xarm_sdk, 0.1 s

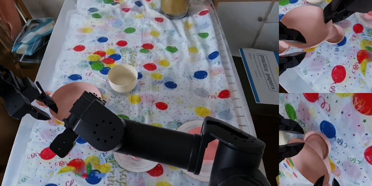R 483 -63 29, 56 4 -83, 48 80 36, 23. L 483 80 38, 11 -38 -92, -55 74 -38, 23. Camera 16 -203 699, 64 0 -77, 0 -100 0
right.set_servo_cartesian([482.9, -63.2, 29.5, 156.4, 25.4, 138.2])
right.set_gripper_position(208)
left.set_servo_cartesian([482.9, 79.7, 37.7, -157.5, -7.4, -146.5])
left.set_gripper_position(211)

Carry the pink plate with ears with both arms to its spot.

right.set_servo_cartesian([482.9, -63.3, 29.4, 156.5, 25.4, 138.3])
right.set_gripper_position(212)
left.set_servo_cartesian([482.4, 76.9, 32.8, -157.6, -7.5, -146.6])
left.set_gripper_position(217)
